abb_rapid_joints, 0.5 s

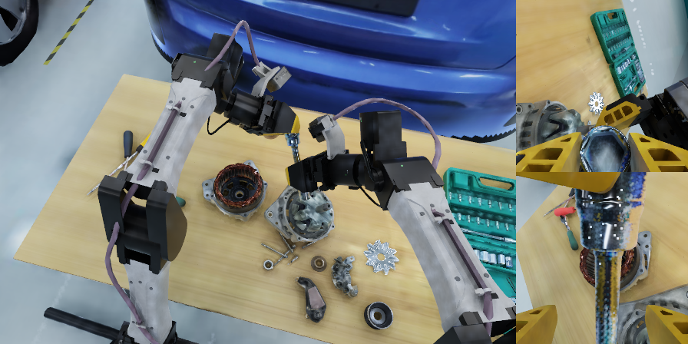R joints 21 106 92 -39 -42 -6, 392 44 225, 17 79 -59, 72 -51 -47, 57. L joints -1 122 122 -73 59 5, 451 81 267, 15 -86 -49, -35 -51 78, 29. Camera 47 37 824, 46 12 -88, 26 -97 0
T_ROB_R: MoveAbsJ [21.4,106.3,92.0,-39.1,-41.7,-6.4], vmax, fine, tool0;
T_ROB_R: g_MoveTo 57.0;
T_ROB_L: MoveAbsJ [-1.1,122.1,122.4,-72.8,59.0,4.9], vmax, fine, tool0;
T_ROB_L: g_MoveTo 29.5;

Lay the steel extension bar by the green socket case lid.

T_ROB_R: MoveAbsJ [21.3,106.6,92.4,-39.7,-42.0,-6.4], vmax, fine, tool0;
T_ROB_R: g_MoveTo 13.9;
T_ROB_L: MoveAbsJ [-1.1,121.2,122.1,-72.4,59.5,4.6], vmax, fine, tool0;
T_ROB_L: g_MoveTo 0.0;
